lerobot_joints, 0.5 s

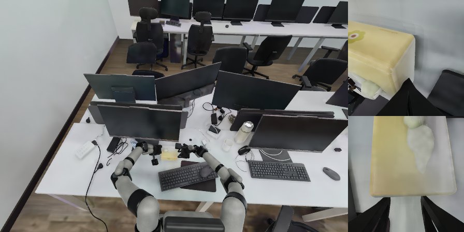R joints -36 20 -47 -75 2 20 -56, 511 30 44, 1 63 -78, 100 -2 -1, 43. L joints -48 37 -57 -65 -83 -43 -1, 522 174 50, 31 -44 -84, 2 89 -46, 0. Camera -50 76 1176, 64 1 -77, 5 -100 3
{"right_j1.pos": -36.4, "right_j2.pos": 20.1, "right_j3.pos": -47.2, "right_j4.pos": -75.1, "right_j5.pos": 2.0, "right_j6.pos": 19.8, "right_j7.pos": -55.7, "right_grip.pos": 48, "left_j1.pos": -47.9, "left_j2.pos": 36.6, "left_j3.pos": -57.0, "left_j4.pos": -64.8, "left_j5.pos": -83.3, "left_j6.pos": -42.7, "left_j7.pos": -0.9, "left_grip.pos": 0}

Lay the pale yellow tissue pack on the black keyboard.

{"right_j1.pos": -37.3, "right_j2.pos": 26.3, "right_j3.pos": -50.7, "right_j4.pos": -86.6, "right_j5.pos": 6.4, "right_j6.pos": 24.4, "right_j7.pos": -53.2, "right_grip.pos": 47, "left_j1.pos": -49.4, "left_j2.pos": 44.7, "left_j3.pos": -61.9, "left_j4.pos": -77.6, "left_j5.pos": -75.4, "left_j6.pos": -38.7, "left_j7.pos": -5.1, "left_grip.pos": 0}
